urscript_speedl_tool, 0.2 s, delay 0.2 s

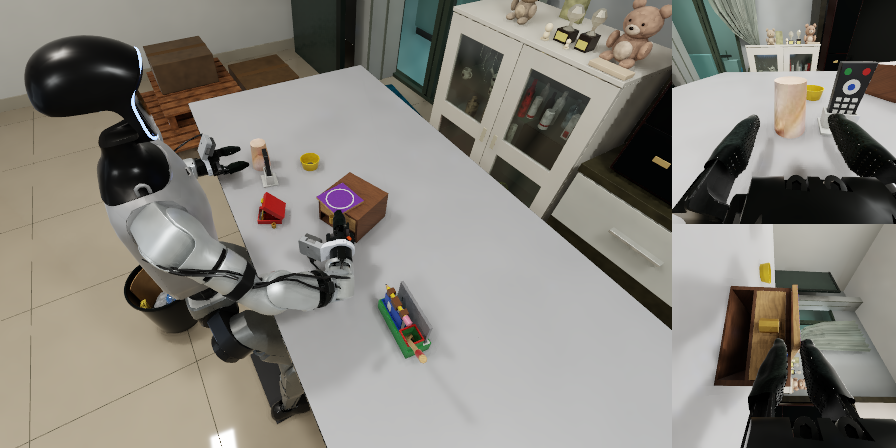R 6 634 590, -5 -1 100, -1 -100 -1, 14. L -280 663 865, 89 1 45, 45 0 -89, 71. Camera 719, 0 74 67, 100 0 0

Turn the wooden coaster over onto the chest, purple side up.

speedl(in_tool([0.037, -0.003, 0.017, -0.36, -0.59, 1.21]), a=5) # right
rq_move(207) # right
speedl(in_tool([0.000, 0.000, 0.000, 0.00, 0.00, 0.00]), a=5) # left
rq_move(21) # left
